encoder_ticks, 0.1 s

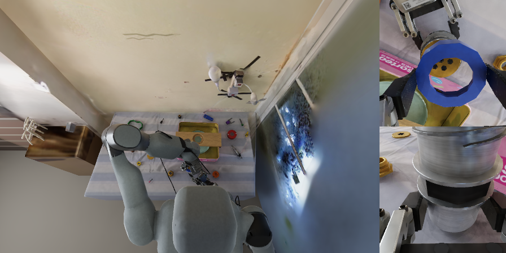R joints -95 69 8 110 -1 0 -14, 316 32 24, 68 64 -34, 69 -73 0, 56. L joints -61 -76 105 -118 -34 16 44, 309 38 136, 1 1 -100, -49 87 1, 71. Camera 36 25 1293, 43 1 -90, 0 -100 -1
969,2838,2138,3304,2039,2052,1885,56,1359,1184,3241,705,1662,2229,2554,71

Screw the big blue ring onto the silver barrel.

969,2838,2138,3304,2039,2052,1885,42,1386,1170,3235,729,1664,2229,2550,58
